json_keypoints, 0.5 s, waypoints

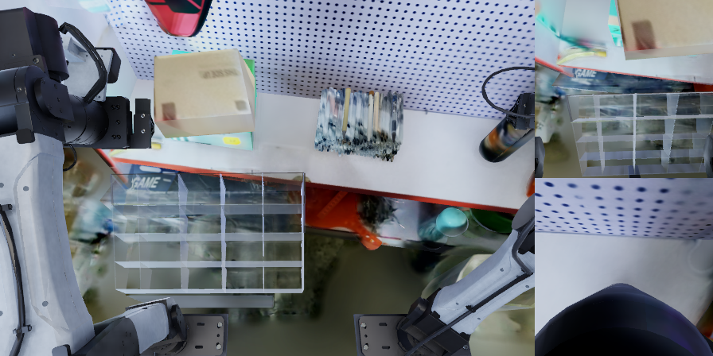R 407 -487 151, 49 -3 -87, -11 -99 -3, 69. L 280 270 320, 48 -1 -88, -1 -100 1, 98. Camera -30 34 798, 42 1 -91, 0 -100 -2
{"right": {"points": [347.8, -483.5, 254.9, 411.7, -442.3, 152.0, 402.2, -530.9, 149.2]}, "left": {"points": [222.0, 272.2, 425.5, 278.8, 211.4, 320.8, 280.4, 329.5, 319.7]}}

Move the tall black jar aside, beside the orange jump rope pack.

{"right": {"points": [347.2, -484.7, 245.5, 410.0, -451.4, 141.1, 400.9, -529.2, 140.2]}}
